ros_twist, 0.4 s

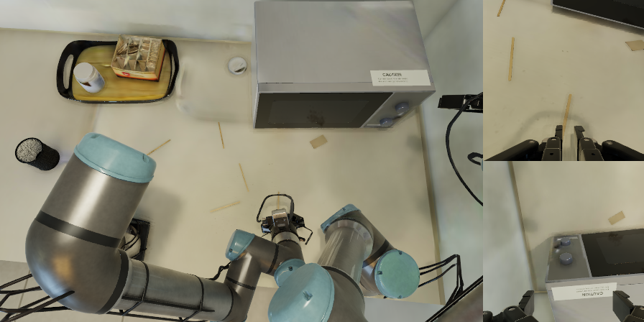R 379 -462 428, 48 0 -88, 0 100 0, 88. L 151 -122 45, 58 -1 -82, 23 -96 18, 16. Camera 11 9 1012, 30 1 -95, 9 -100 1

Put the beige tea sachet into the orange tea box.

right_twist: {linear: {x: 0.000, y: 0.000, z: 0.000}, angular: {x: 0.00, y: 0.00, z: 0.00}}
right_gripper: {position: 0.088}
left_twist: {linear: {x: 0.143, y: -0.025, z: 0.016}, angular: {x: -0.98, y: 0.44, z: 1.01}}
left_gripper: {position: 0.030}
